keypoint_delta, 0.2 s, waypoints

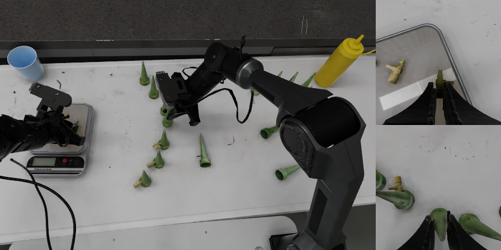R 10 641 352, -48 87 -14, -34 -4 94, 13. L -237 654 305, 21 85 48, 93 -2 -37, 8. Camera 718, 8 89 44, 100 -9 0

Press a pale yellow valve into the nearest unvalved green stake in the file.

R476486493477493533490492509 L500491501499499502513500496
